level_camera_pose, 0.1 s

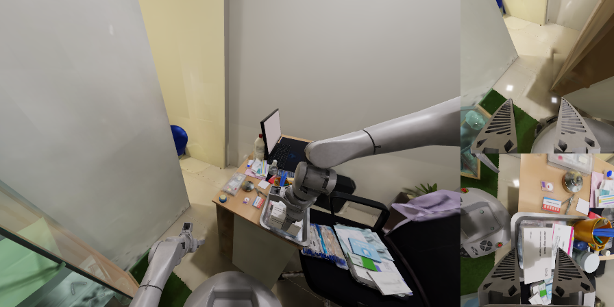R 259 558 340, 12 96 25, 43 -28 86, 101. L -213 859 368, -1 89 46, 100 2 0, 119. Base. Camera 642, 0 54 84, 100 -1 0
R565640335512596525543472586101 L447715342499589546600502500119 B500500500

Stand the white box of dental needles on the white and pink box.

R565640335512596525543472586095
